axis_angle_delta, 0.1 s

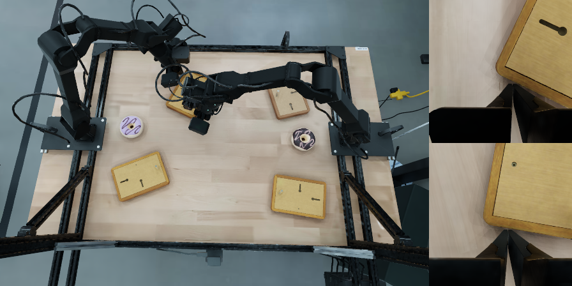R 83 61 23, 10 35 -93, 96 -28 0, 0. L 251 140 21, 0 -37 -93, -100 0 0, 0. Camera -299 -6 884, 30 1 -95, 2 -100 -1

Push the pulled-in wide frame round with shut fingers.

right position: -0.2 -0.2 1.6; rotation: 0.50 0.86 0.11 0.1
left position: 0.2 0.2 1.4; rotation: -0.55 -0.59 0.60 0.2
